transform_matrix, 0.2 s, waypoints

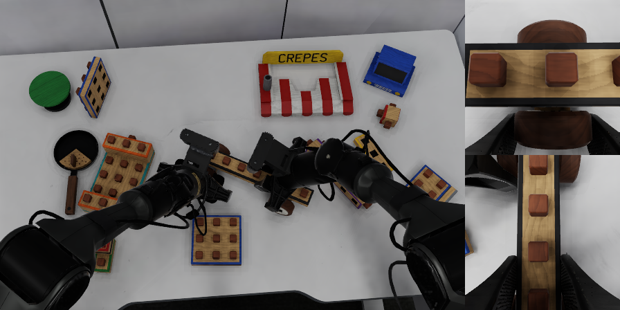R 356 -95 66, 24 46 -85, 89 -46 0, 31. L 380 22 26, 43 -23 -87, -46 -89 0, 51. Camera 24 -13 940, 40 -2 -92, -6 -100 0
right matrix: 0.395 0.886 0.241 0.356 0.756 -0.463 0.462 -0.095 0.521 0.000 -0.853 0.066; gripper: 0.031
left matrix: 0.773 -0.464 0.434 0.380 -0.404 -0.886 -0.228 0.022 0.490 0.001 -0.872 0.026; gripper: 0.051

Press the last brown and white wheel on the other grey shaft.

right matrix: 0.405 0.890 0.209 0.350 0.765 -0.455 0.457 -0.097 0.501 -0.025 -0.865 0.054; gripper: 0.000
left matrix: 0.772 -0.465 0.433 0.379 -0.405 -0.885 -0.228 0.022 0.490 0.001 -0.872 0.026; gripper: 0.010
